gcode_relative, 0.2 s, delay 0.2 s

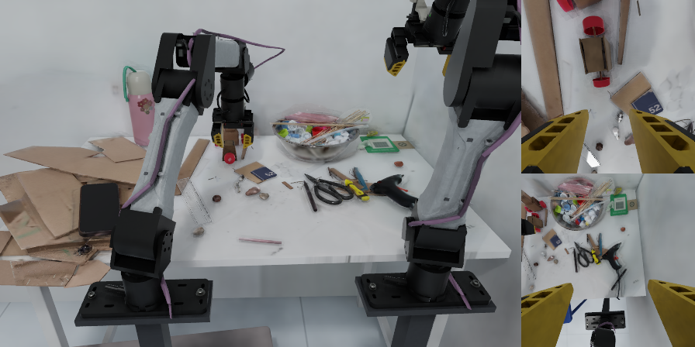R 271 -277 320, 47 0 -88, -2 -100 -1, 94. L 475 96 79, 14 2 -99, -5 -100 -3, 52. Camera -477 65 509, 88 -4 -48, -4 -100 0

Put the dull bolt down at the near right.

T2 G91 G1 X-5.7 Y-2.8 Z-11.2 A-0.1 B1.2 C-1.4 S53.2
